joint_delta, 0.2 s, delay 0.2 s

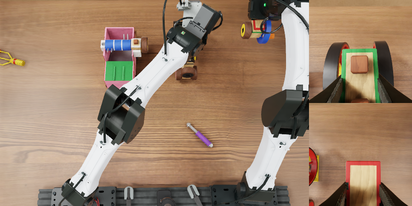R joints -4 126 134 -68 -2 -2, 528 -290 247, 50 -1 -86, -4 -100 -1, 31. L joints -40 143 136 -43 -25 -30, 530 -91 158, 72 -4 -69, -2 -100 4, 31. Camera 20 23 905, 32 0 -95, -2 -100 -1

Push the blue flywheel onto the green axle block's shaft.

R500500500500500500469 L502490447528506505469
